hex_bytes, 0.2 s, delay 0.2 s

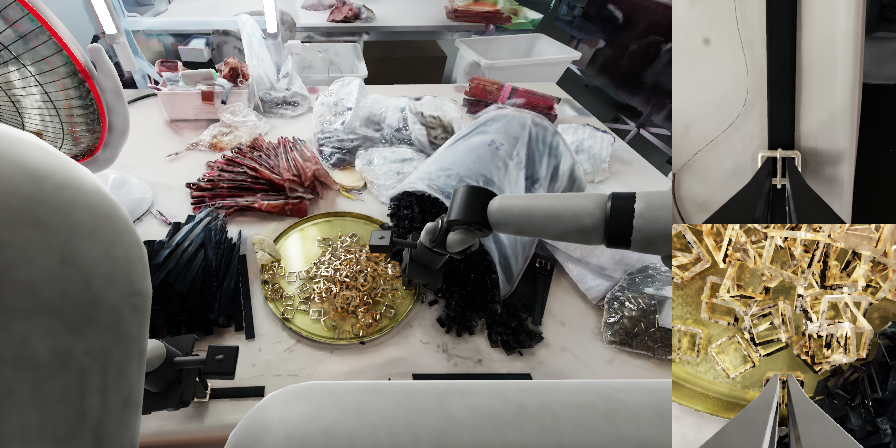R 150 570 385, -22 97 5, 23 0 97, 5. L -216 573 178, 26 97 1, 4 0 -100, 9. Base. Camera 590, 0 72 69, 100 -1 0

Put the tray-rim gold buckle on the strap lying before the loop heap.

7F77FC7FA7F081F7F4FFF800800800800800800E3C800800800
